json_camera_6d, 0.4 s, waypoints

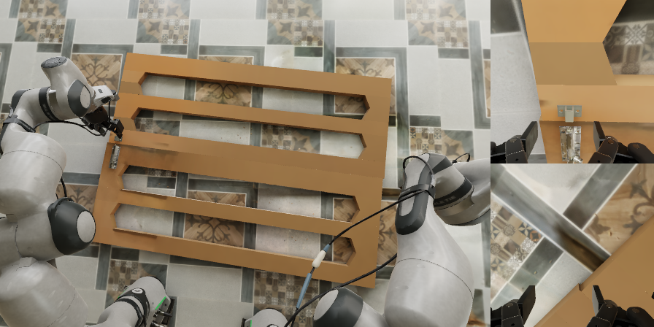R 577 67 845, 6 13 99, -81 59 -2, 68. L -546 -117 994, 0 49 87, 99 13 -7, 68. Camera 1003, -6 -12 -99
{"right": {"position": [0.577, 0.067, 0.845], "rotation": [0.584, 0.800, -0.137, -0.809, 0.587, -0.025], "gripper": 0.068}, "left": {"position": [-0.546, -0.117, 0.994], "rotation": [0.152, -0.861, 0.485, 0.988, 0.134, -0.071], "gripper": 0.068}}

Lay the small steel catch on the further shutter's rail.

{"right": {"position": [0.577, 0.066, 0.845], "rotation": [0.585, 0.800, -0.136, -0.809, 0.587, -0.024], "gripper": 0.068}, "left": {"position": [-0.553, -0.075, 0.926], "rotation": [0.154, -0.965, 0.212, 0.987, 0.141, -0.078], "gripper": 0.068}}
